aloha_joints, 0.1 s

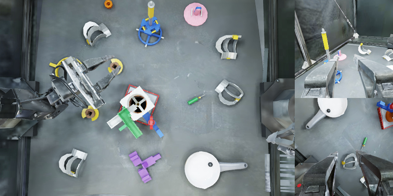R joints 26 -52 42 -1 72 -30, -79 -291 245, -18 41 -89, 58 78 24, 30. L joints -1 8 64 -35 -82 14, 117 94 184, 55 -83 11, -83 -56 -6, 25. Camera -4 6 721, 6 0 -100, 0 -100 0
[-0.014, 0.148, 1.113, -0.613, -1.438, 0.243, 0.41, 0.448, -0.909, 0.731, -0.021, 1.259, -0.517, 0.50]

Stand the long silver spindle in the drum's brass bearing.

[0.294, 0.255, 1.101, -0.246, -1.426, 0.112, 0.43, 0.448, -0.909, 0.731, -0.021, 1.259, -0.517, 0.50]
